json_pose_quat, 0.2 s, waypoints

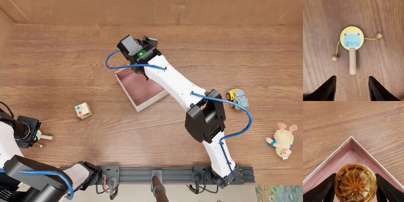R 455 35 117, 51 -15 -85, -23 -97 3, 51. L 154 479 95, 3 17 -98, 98 -18 0, 42. Camera 63 35 791, 31 -2 -95, 0 -100 2
{"right": {"position": [0.455, 0.035, 0.117], "rotation": [0.046, 0.955, -0.105, 0.272], "gripper": 0.051}, "left": {"position": [0.154, 0.479, 0.095], "rotation": [0.057, -0.766, -0.637, -0.066], "gripper": 0.042}}

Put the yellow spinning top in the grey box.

{"right": {"position": [0.459, 0.043, 0.090], "rotation": [0.041, 0.954, -0.106, 0.277], "gripper": 0.034}, "left": {"position": [0.153, 0.486, 0.060], "rotation": [0.052, -0.765, -0.639, -0.060]}}
